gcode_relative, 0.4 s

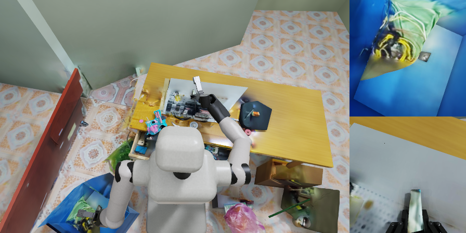R 633 -115 636, 64 15 -76, 23 -97 0, 21. L -172 518 268, -5 23 -97, 99 -12 -8, 70. Camera -155 39 1829, 45 -1 -89, 1 -100 2

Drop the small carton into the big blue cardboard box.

T1 G91 G1 X0.1 Y0.3 Z18.0 A0.0 B0.0 C0.0 S16.2
T2 G91 G1 X0.0 Y0.0 Z0.0 A0.0 B0.0 C0.0 S70.4
